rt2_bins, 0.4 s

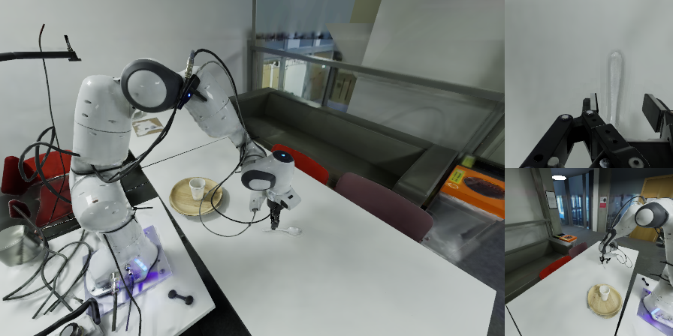R 499 -183 61, -2 1 -100, 64 77 -1, 52. Camera 98 -564 771, 47 63 -61, 81 -59 2

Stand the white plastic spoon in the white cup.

0 128 128 111 128 128 128 103
